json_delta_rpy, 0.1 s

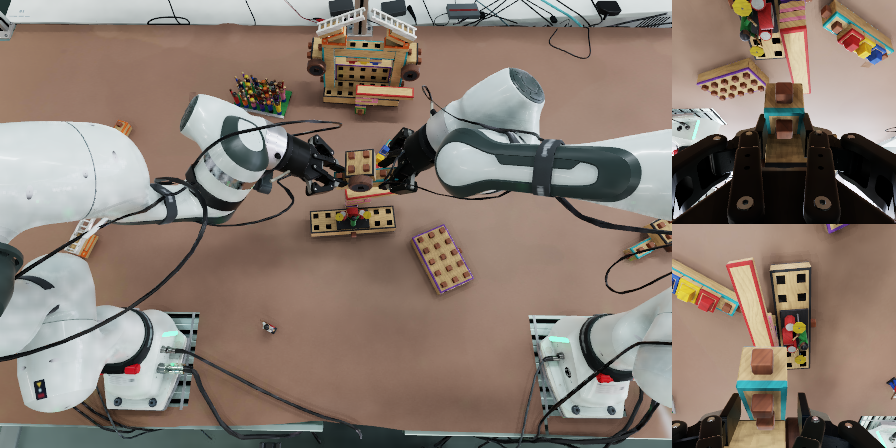R 340 -37 242, 0 49 -87, -100 1 0, 51. L 343 56 229, 0 -73 -68, 100 -1 1, 32. Camera -49 58 1044, 33 1 -95, 1 -100 -1

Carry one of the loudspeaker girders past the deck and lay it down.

{"right": {"position": {"x": 3.3, "y": -18.5, "z": 7.6}, "rotation": {"roll": -0.6, "pitch": -0.2, "yaw": 0.0}}, "left": {"position": {"x": 6.1, "y": 21.1, "z": -2.8}, "rotation": {"roll": 0.0, "pitch": 0.1, "yaw": 0.1}, "grip": 0.00}}
